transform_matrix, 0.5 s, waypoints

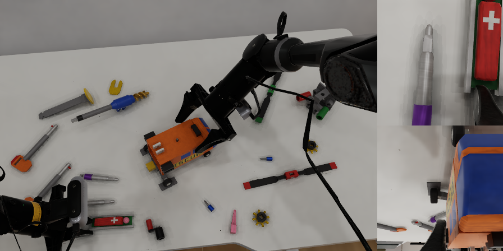R 378 -25 82, -28 66 -70, -92 -39 0, 80. L 218 216 13, 2 -50 -86, -100 -5 0, 18. Camera 19 24 718, 51 -6 -86, -11 -99 0
right matrix: 0.273 -0.921 -0.278 0.378 -0.645 -0.390 0.658 -0.025 -0.714 -0.001 -0.700 0.082; gripper: 0.080
left matrix: 0.039 -0.999 0.024 0.218 -0.862 -0.045 -0.505 0.216 0.505 -0.001 -0.863 0.013; gripper: 0.018

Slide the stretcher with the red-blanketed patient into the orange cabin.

right matrix: 0.271 -0.922 -0.276 0.379 -0.650 -0.386 0.654 -0.024 -0.710 0.002 -0.704 0.082; gripper: 0.081
left matrix: 0.042 -0.999 0.035 0.220 -0.865 -0.054 -0.500 0.217 0.501 -0.009 -0.866 0.050; gripper: 0.017
